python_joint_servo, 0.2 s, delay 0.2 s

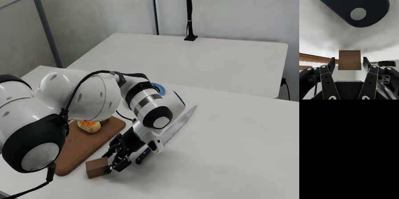R joints -45 35 29 -100 9 82 29, 441 -60 24, -58 58 -57, -71 -70 0, 64. Camera -18 -619 738, 67 49 -56, 51 -85 -12
arm.servo_j([-0.791, 0.611, 0.508, -1.743, 0.153, 1.439, 0.505])
arm.gripper.move(0.064)

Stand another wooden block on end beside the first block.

arm.servo_j([-0.789, 0.618, 0.507, -1.731, 0.147, 1.433, 0.501])
arm.gripper.move(0.065)
